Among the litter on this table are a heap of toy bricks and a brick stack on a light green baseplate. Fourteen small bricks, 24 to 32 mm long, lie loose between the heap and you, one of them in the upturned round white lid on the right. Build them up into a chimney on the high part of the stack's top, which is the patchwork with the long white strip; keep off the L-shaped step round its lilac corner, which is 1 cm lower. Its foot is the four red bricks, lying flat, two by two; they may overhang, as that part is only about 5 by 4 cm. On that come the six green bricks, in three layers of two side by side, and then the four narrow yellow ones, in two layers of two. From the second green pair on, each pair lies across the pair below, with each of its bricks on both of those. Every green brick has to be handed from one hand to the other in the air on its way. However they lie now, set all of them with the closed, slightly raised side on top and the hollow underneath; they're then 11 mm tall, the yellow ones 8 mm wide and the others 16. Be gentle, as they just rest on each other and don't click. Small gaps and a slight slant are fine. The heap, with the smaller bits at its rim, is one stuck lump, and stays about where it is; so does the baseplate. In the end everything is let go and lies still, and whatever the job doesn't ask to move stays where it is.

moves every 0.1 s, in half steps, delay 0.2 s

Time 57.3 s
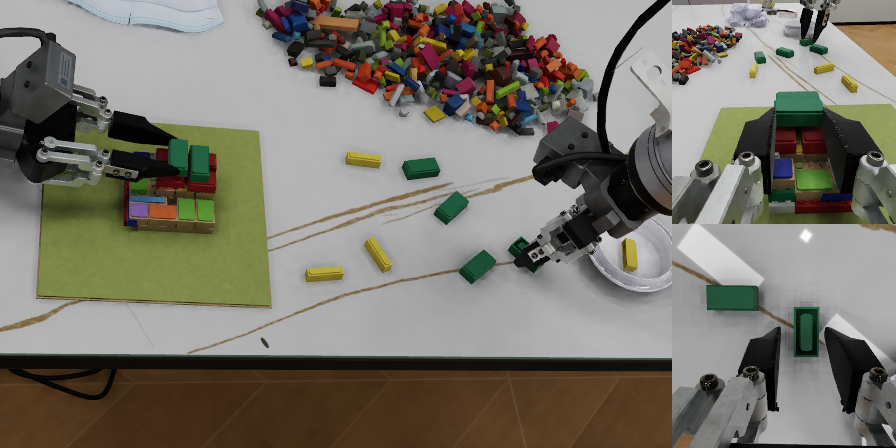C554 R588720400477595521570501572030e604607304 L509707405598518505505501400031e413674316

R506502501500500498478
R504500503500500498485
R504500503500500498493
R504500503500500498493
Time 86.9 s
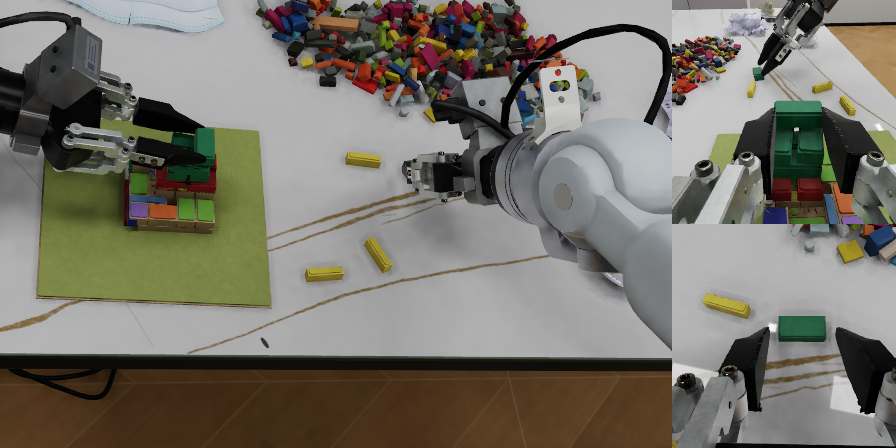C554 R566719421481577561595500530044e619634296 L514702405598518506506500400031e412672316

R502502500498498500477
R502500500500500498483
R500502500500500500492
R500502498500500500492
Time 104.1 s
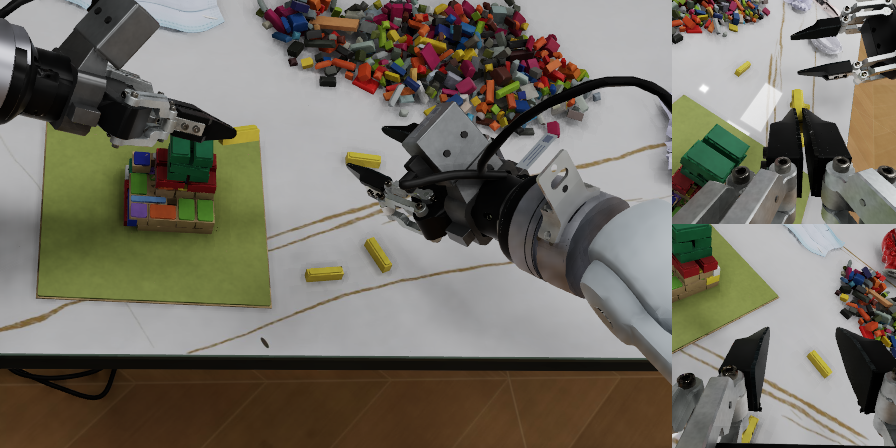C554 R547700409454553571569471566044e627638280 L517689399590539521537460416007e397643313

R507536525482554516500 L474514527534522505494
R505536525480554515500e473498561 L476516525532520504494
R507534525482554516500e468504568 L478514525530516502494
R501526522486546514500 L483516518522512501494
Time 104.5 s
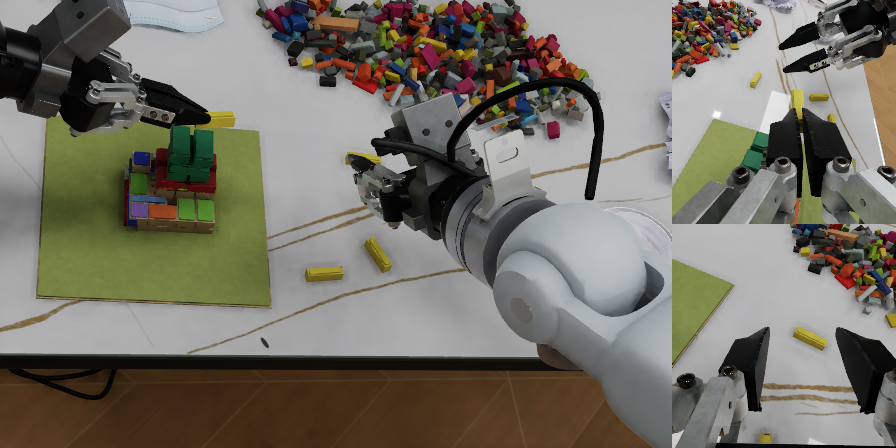C554 R551708415479560577593489534044e622635290 L513691403592536516523484404007e400644315

R503522521486540510500 L490516513518510502494
R502516518491528507500 L495516507514508502494e508522503
R500510516495518505500 L497516504508504501494e504524503
R503506508498510502500 L500508502
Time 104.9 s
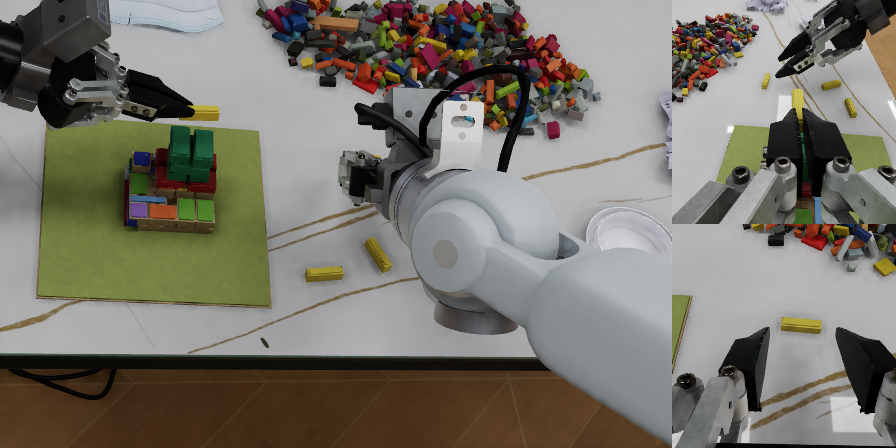C554 R551713418496567574600499507044e617635300 L510694406593535513515499401007e403647316

R501500506
hold
hold
hold
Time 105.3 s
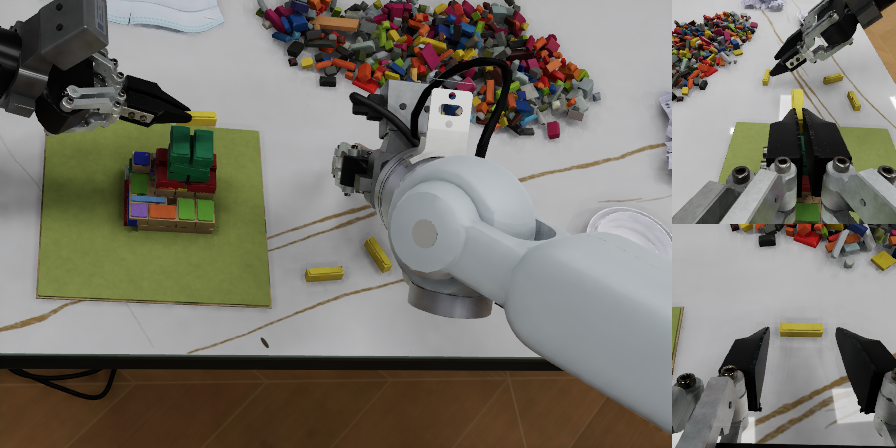C554 R552714419499568574600500502044e615635304 L510695406593535513514500401007e403649316

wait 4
R499510506 L500516500
R500522512 L500530500
R500526514 L500528498
R502526512 L500516500500498500494
R501518508 L500506500
R501514504 L500504498
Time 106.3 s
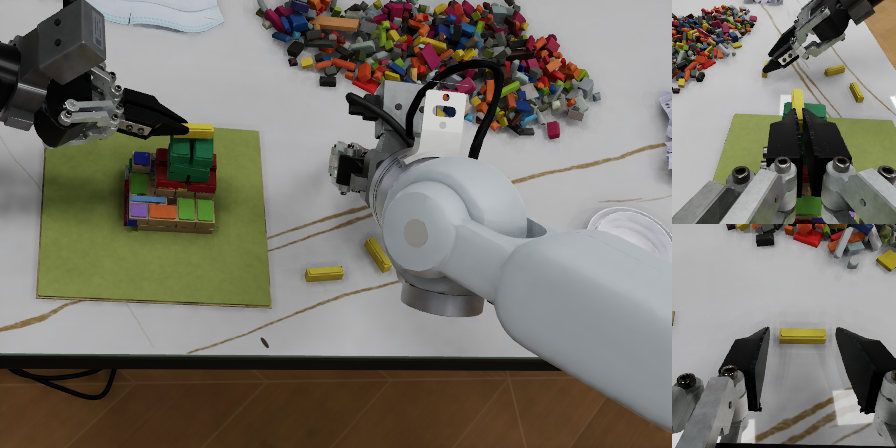C554 R552718422499567574600500502044e613636306 L510699406593534514515500401007e403651316

R500506502500500502477
R500504500500500502477
R500502498500500500484
R500502498500500500492
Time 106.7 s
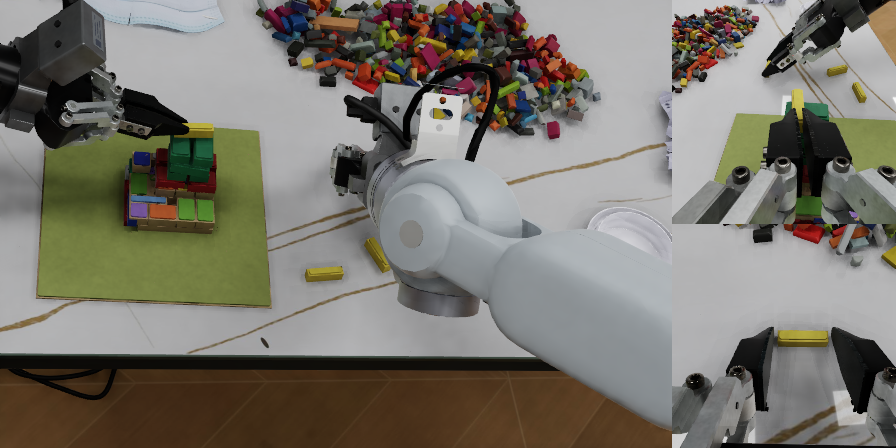C554 R552719423498567574600500502030e613636307 L510699406593534514515500401007e403651316

R500502498500500500492
R500502498498500500492
L500500500500500500514
L500500500500500500509
L500500500500500500507
hold
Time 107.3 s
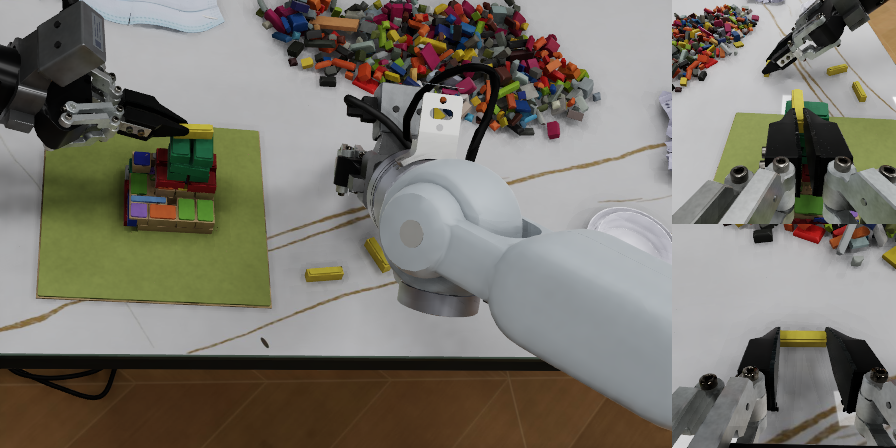C554 R552719423498567574600500502030e613636307 L510699406593534514515500401015e403651316

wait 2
R500488500
R500476500
R486454496502498500490 L496490499
R475436492504496501490 L490478499
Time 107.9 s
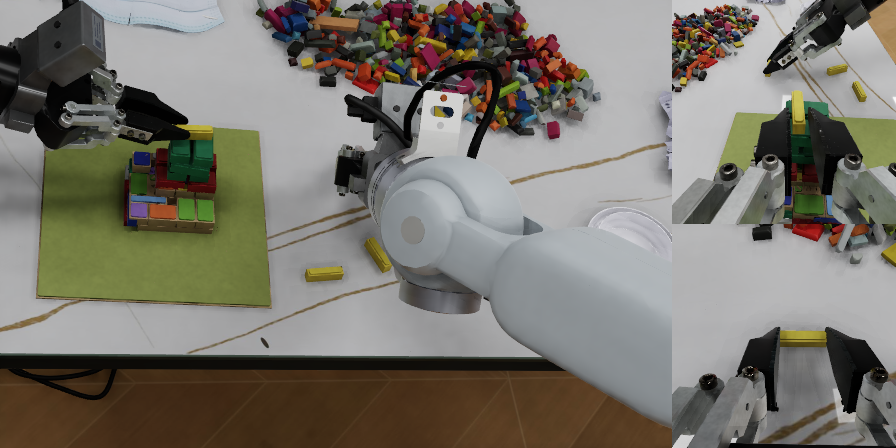C554 R552718422499569573600500502030e613635306 L510699406593534514515500401015e402651316

R442428480504494501490e503498496 L479462493500494500500e460490480
R418430468502492502490e495500505 L469450488500488500500e438486467
R393438457502490502490 L450448467500478498500
R391444453502490500490 L439452445503472496500
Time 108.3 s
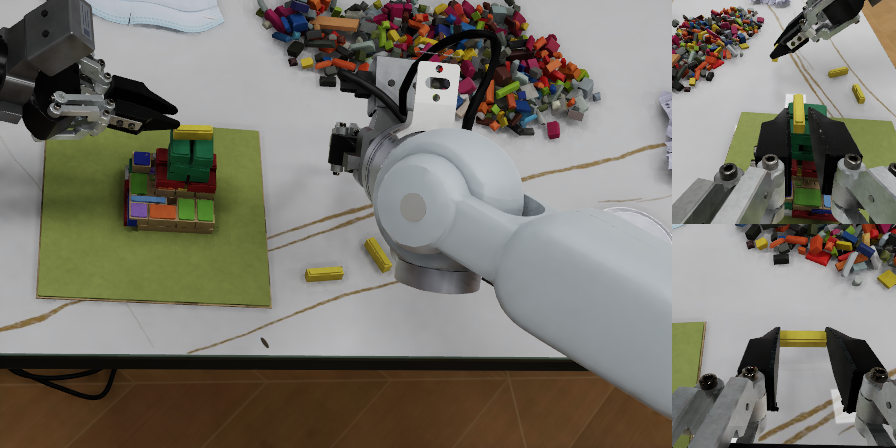C554 R543706418497568573600500504030e612633306 L505694406592535519521500402015e394649311

R389446454504490503490 L435466428501470496528
R395450457504490503490 L444476420501472496528
R408464461502492500490e471504532 L461486428500476498520e427514415
R422472467502492500490e474510531 L469494445500478498505e447520432
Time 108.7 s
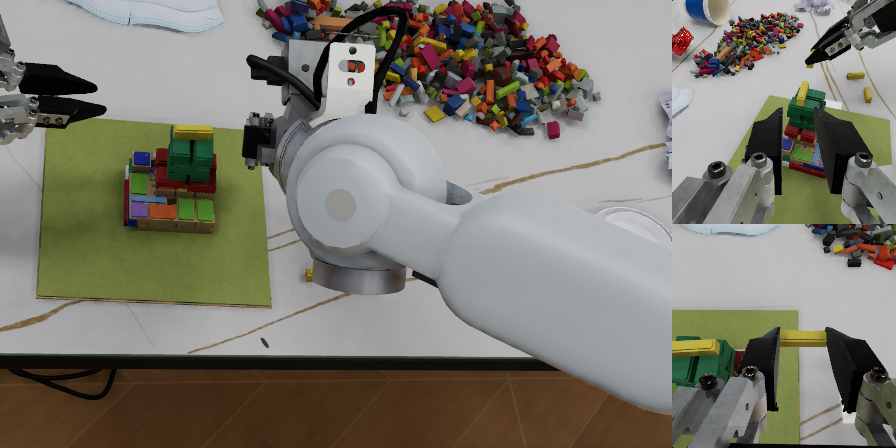C554 R523698408493568573599500510031e608632311 L489687397585533542544501410038e375647296

R447494476502494502490 L495502465501484496500
R468508485 L506512483498490498500
R487508494 L511506491
R492502499 L505500497
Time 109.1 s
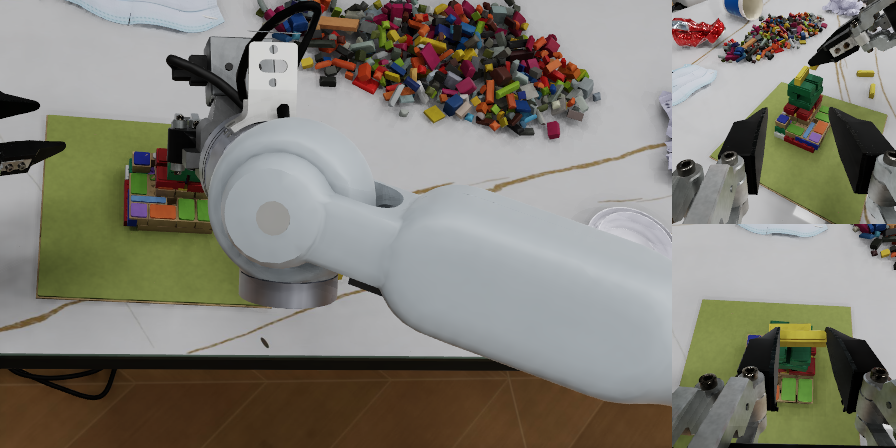C554 R512695404490567573599500514031e604632316 L485688391578532553556500417042e366649285

hold
hold
hold
hold
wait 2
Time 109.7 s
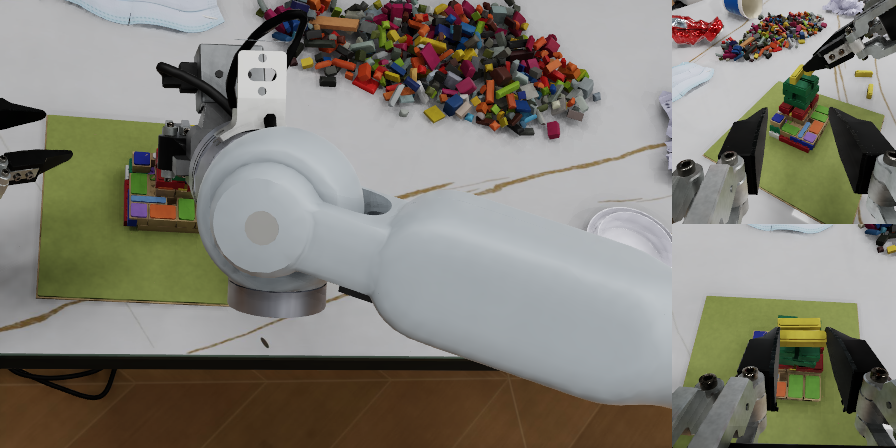C554 R511696403490567573599500514031e603632317 L485688391578532553556500417042e366649285

R501512506500498500508
R501526510
R503526506
R502518502
R498506502
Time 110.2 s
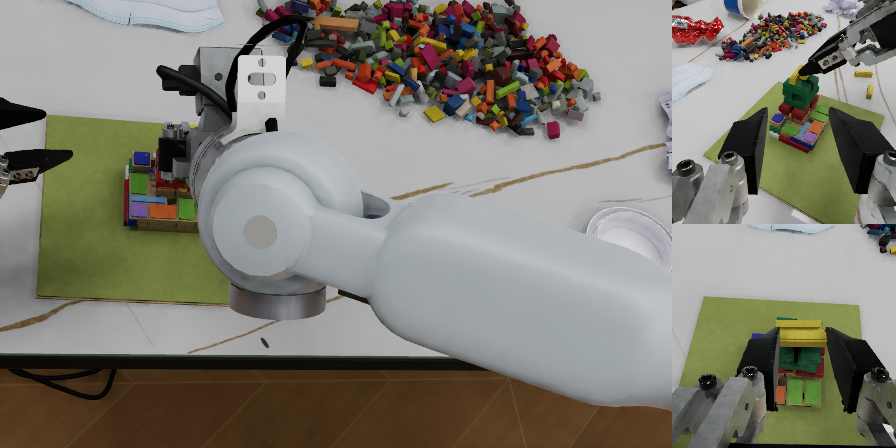C554 R511699405490567573599499515031e603633317 L485688391578532553556500417042e366649285

hold
hold
hold
R500500500500498500514
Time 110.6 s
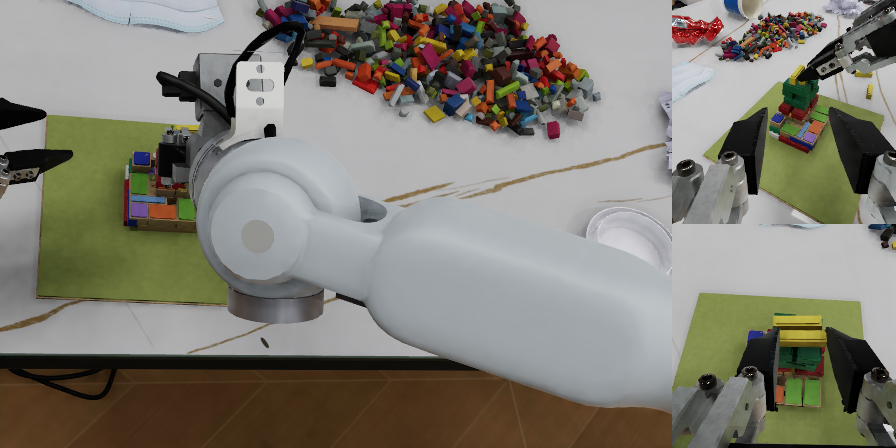C554 R511700405490567573599499514031e603634317 L485688391578532553556500417042e366649285

R500500500500498500509
R502500498500500500506
hold
hold
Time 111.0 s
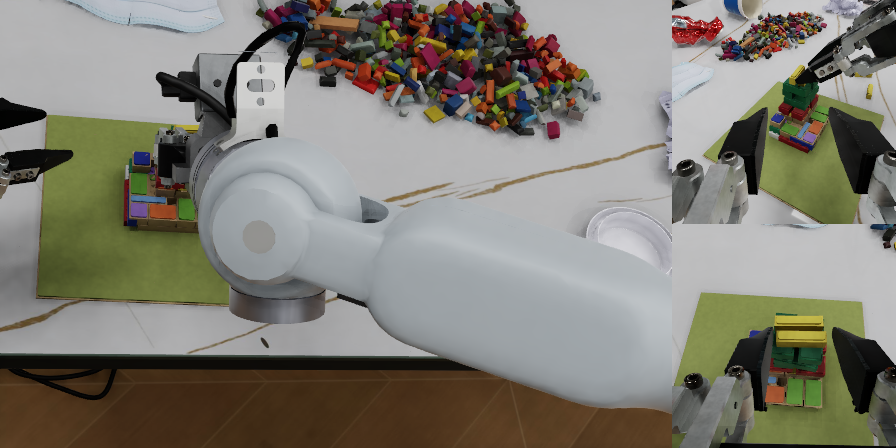C554 R511700405489567573599500515040e603634317 L485688391578532553556500417042e366649285

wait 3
R500488498
R501476494
R517466482494498499500
R532464470490496499500
R566492461488496498500
